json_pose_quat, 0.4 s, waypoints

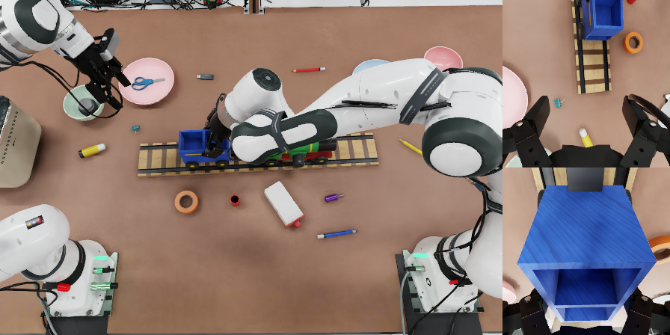R 344 161 111, -4 51 -86, -100 -5 2, 73. L 428 372 244, -25 -37 -89, -97 3 26, 87. Camera -94 16 1035, 36 1 -93, -1 -100 -1
{"right": {"position": [0.344, 0.161, 0.111], "rotation": [0.176, -0.695, 0.668, 0.200], "gripper": 0.073}, "left": {"position": [0.428, 0.372, 0.244], "rotation": [0.227, 0.695, -0.681, 0.042], "gripper": 0.087}}

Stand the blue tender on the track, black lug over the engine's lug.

{"right": {"position": [0.343, 0.162, 0.105], "rotation": [0.178, -0.696, 0.667, 0.197], "gripper": 0.033}, "left": {"position": [0.428, 0.373, 0.245], "rotation": [0.228, 0.696, -0.680, 0.043]}}
